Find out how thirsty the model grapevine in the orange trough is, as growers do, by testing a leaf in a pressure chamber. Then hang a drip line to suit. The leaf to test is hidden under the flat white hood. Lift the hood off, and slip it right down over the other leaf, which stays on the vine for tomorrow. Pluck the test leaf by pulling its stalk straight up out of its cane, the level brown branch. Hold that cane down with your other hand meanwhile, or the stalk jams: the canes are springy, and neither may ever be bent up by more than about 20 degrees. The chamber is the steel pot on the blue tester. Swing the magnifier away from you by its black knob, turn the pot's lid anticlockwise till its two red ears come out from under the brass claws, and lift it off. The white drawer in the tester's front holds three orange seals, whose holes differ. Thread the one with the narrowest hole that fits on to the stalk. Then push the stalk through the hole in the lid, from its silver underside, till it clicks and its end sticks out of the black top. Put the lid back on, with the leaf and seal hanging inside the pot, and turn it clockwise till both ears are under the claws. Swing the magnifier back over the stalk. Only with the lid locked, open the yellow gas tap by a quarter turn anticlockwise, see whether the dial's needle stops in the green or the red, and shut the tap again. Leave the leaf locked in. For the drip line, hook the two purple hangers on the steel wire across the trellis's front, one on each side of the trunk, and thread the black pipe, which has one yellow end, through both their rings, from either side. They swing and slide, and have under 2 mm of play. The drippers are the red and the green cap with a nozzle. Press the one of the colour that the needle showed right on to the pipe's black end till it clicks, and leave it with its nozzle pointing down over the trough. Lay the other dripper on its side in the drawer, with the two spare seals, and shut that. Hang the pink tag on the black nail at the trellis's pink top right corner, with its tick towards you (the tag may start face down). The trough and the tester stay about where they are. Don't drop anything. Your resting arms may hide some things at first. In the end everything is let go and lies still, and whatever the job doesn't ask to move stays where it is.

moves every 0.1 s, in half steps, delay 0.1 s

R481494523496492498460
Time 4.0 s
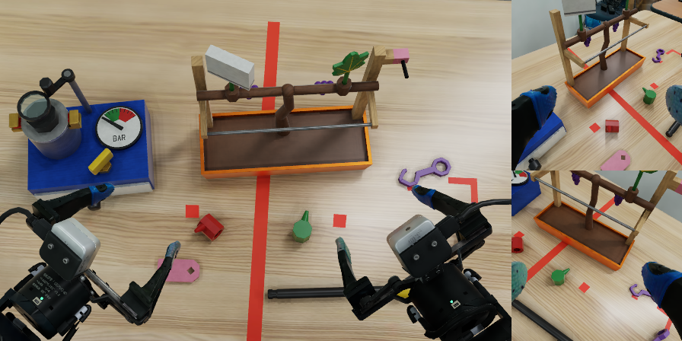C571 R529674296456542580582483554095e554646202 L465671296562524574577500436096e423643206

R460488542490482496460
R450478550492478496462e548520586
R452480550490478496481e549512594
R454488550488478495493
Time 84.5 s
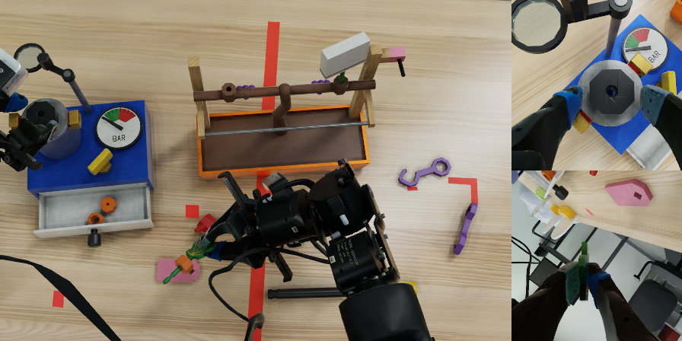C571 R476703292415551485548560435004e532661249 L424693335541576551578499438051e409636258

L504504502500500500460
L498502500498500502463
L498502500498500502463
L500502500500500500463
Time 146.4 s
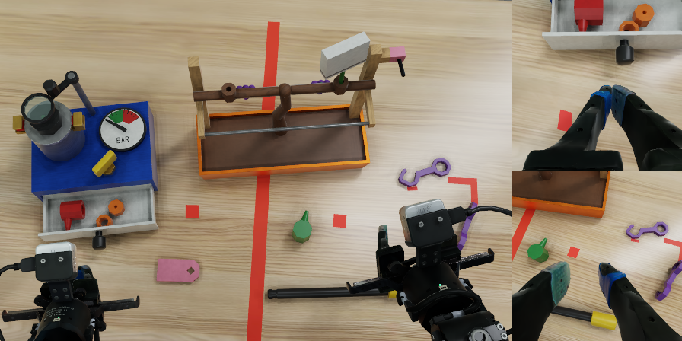C571 R538692297482564574597500523023e558646206 L437718289492571570599499512000e423648212

L514520533
L502512544
L497504552
L496500546
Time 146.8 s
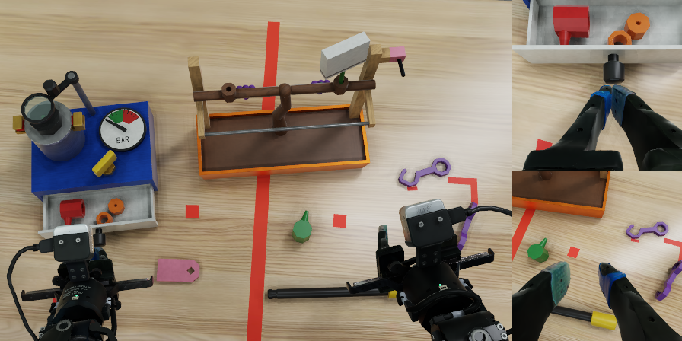C571 R538692297482564574597500523023e558646206 L439722296492571570599499512000e427654218

L498498534
L497498528
L499498524
L499498522
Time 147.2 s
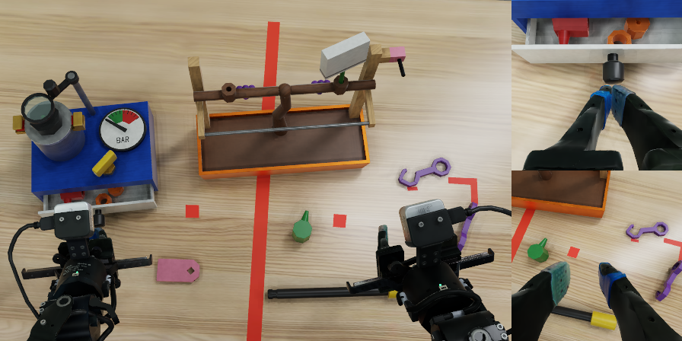C571 R538692297482564574597500523023e558646206 L438722303492571570599499512000e428656223

L499498518
L499498514
L499498514
L499498514
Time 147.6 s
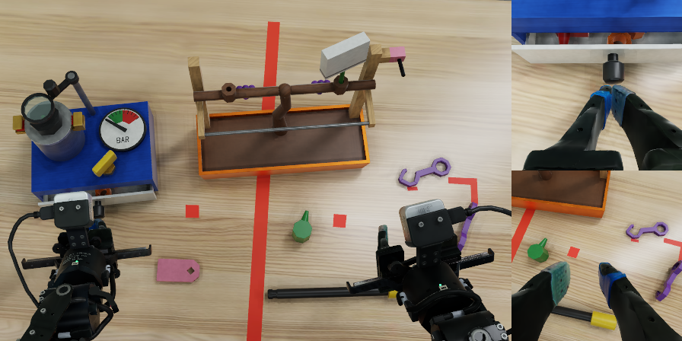C571 R538692297482564574597500523023e558646206 L438722306492571570599499512000e428657225

L499498518
L501498514
L500498506
hold
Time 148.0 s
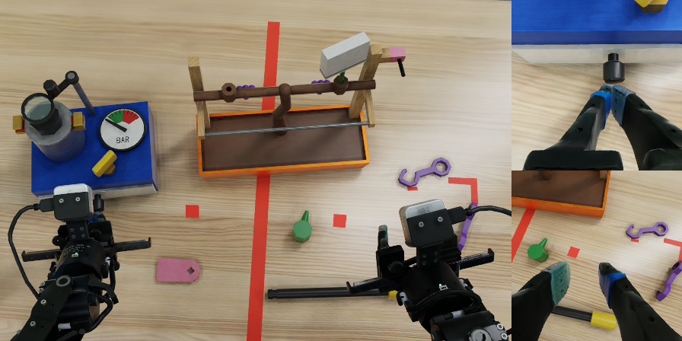C571 R538692297482564574597500523023e558646206 L437722308492571570599499512000e428657227

hold
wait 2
R511516517490514500522 L499476488
R520534535480528503522 L497452474500500502500
R520538547478532503511 L497466478
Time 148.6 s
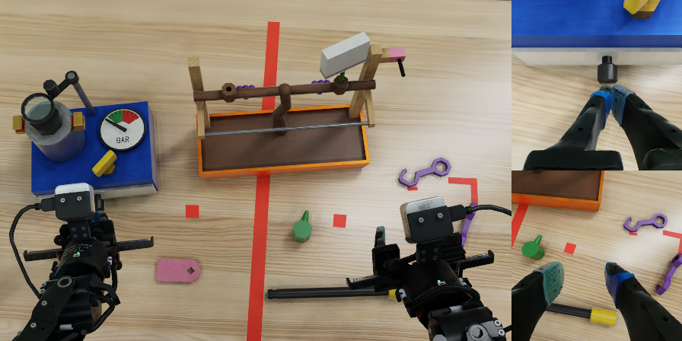C571 R539694298487569571599501517038e557649209 L439719307493570571599498512000e428657226

R520540545478530503500 L496490490
R522540543478530503500 L498500494
R522540541476530501500 L498502494
R522542541476530501500 L498502494
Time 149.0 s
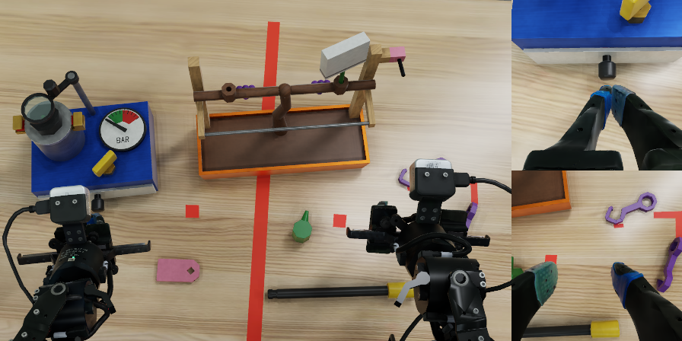C571 R544703307500580560600505493044e552657221 L439716306493570571599499511000e426655224

R520542543476532503500 L498502496
R513524525486518501500
R511520523488514501500
R513528523484518501500
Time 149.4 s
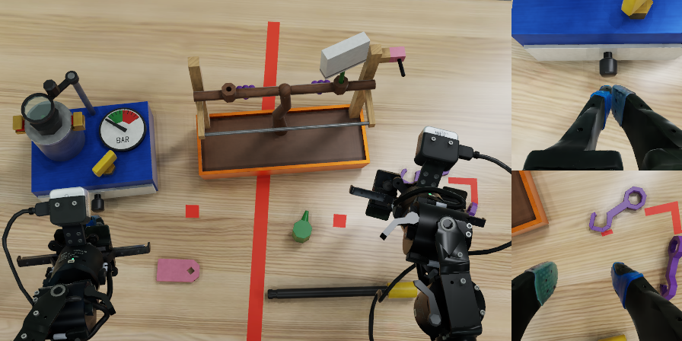C571 R547709313509587548597504475044e548660234 L438717305493570571599499512000e426655223

R511524527486520501500
R509512516492512500500
R506514510492508500500 Le510504496
R506516510492510500500 Le510504496
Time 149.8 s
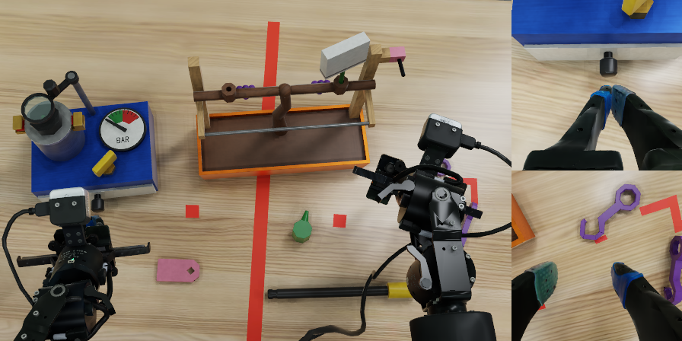C571 R549713317512591540593503465044e545660242 L438716305492570571599499512000e426655223

R507512514492510500500
R507510512492508500500
R506510510494508500500
R506510508494508500500
